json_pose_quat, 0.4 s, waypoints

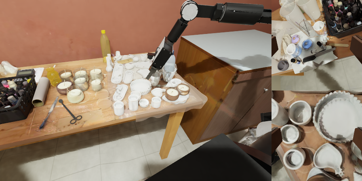R 580 -340 159, 26 32 -91, 76 -65 -1, 74. L 537 444 403, 77 0 -64, -33 -86 -40, 74. Base. Head -27 40. Camera 122 -27 505, 68 -35 -64, -45 -89 0
{"right": {"position": [0.580, -0.340, 0.159], "rotation": [0.093, -0.887, -0.411, -0.191], "gripper": 0.074}, "left": {"position": [0.537, 0.444, 0.403], "rotation": [0.114, -0.874, 0.240, -0.407], "gripper": 0.074}, "base": [0.000, 0.000, 0.000], "head": [-0.470, 0.698]}

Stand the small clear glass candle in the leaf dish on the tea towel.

{"right": {"position": [0.677, -0.220, 0.141], "rotation": [0.059, -0.940, -0.268, -0.201]}, "head": [-0.468, 0.697]}
